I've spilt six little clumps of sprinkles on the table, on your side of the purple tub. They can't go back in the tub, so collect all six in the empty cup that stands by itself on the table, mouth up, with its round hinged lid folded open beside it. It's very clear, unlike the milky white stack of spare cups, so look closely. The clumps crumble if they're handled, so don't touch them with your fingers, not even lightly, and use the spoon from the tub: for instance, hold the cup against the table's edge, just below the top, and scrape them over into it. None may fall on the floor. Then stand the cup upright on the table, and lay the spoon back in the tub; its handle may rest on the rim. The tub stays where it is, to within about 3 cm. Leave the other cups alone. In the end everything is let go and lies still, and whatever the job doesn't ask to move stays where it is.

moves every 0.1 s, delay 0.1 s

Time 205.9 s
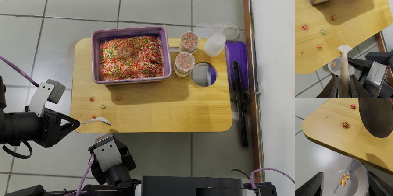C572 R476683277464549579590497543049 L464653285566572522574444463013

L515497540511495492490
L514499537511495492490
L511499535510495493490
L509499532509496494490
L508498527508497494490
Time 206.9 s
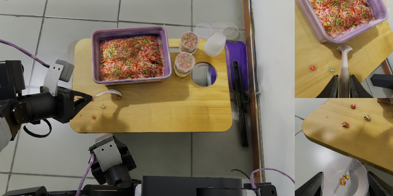C572 R476683277464549579590497543049 L469658302569563536573444460013

L504501504502500497490
L503501503502500497490
L503500502502500497490
L502498502
L502498502
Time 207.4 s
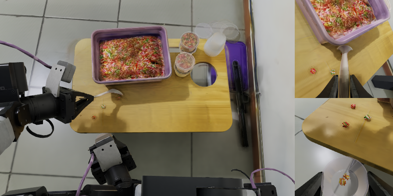C572 R476683277464549579590497543049 L469660302569562537572444459013

L502498501
L502498501
L502498501
L502498501
L501497501
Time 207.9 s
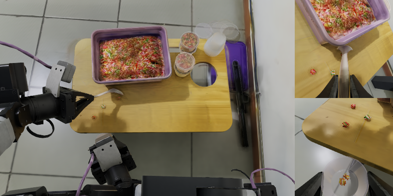C572 R476683277464549579590497543049 L470660302569561537572444459013

L501498501
L501498500
hold
hold
hold
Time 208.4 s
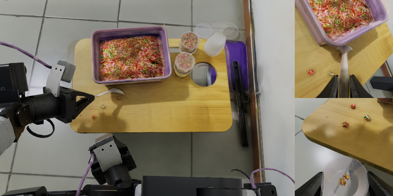C572 R476683277464549579590497543049 L470660302570561537571442460013

L499501499
L499504497
L497506491499500500490
L496508487
L493506482499500501490
L491505477498500503490
L490504474497500503490
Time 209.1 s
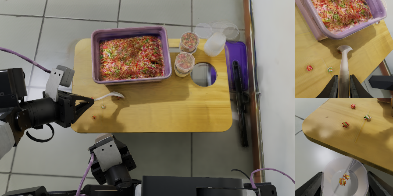C572 R476683277464549579590497543049 L469661299572559537570441459013

L491504472496501503490
L491505472496501503490
L492505470495501503490
L492505469495502503490
L492505468494502503490
